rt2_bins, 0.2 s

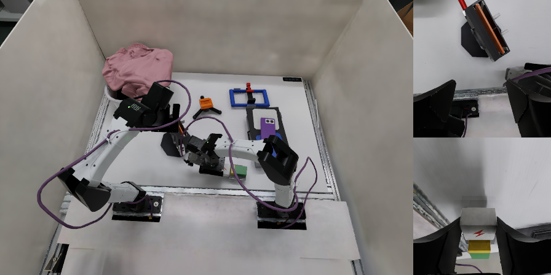R 164 -44 44, 6 -7 -100, 99 -12 7, 50. L 237 186 267, 54 -7 -84, -4 -100 6, 84. Camera -200 26 988, 49 0 -87, 4 -100 2

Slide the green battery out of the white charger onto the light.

0 122 132 129 120 124 146 157 125 105 127 125 136 124 4
